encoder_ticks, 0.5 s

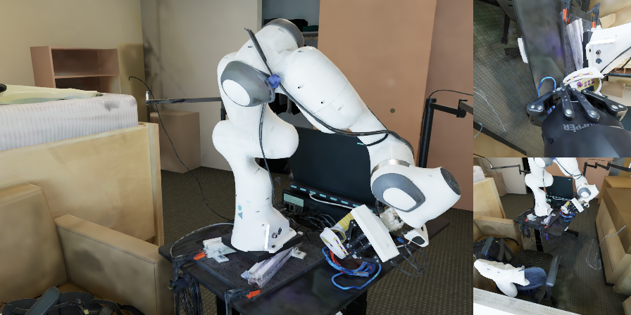R joints 31 41 67 -139 -30 108 -45, 281 90 112, -63 -4 -77, -77 15 62, 8. Camera 755 -740 622, -72 64 -25, 66 75 0
2402,2517,2816,469,1711,3280,1537,8

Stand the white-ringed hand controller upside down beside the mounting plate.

2141,2610,2835,421,1648,3317,1081,0
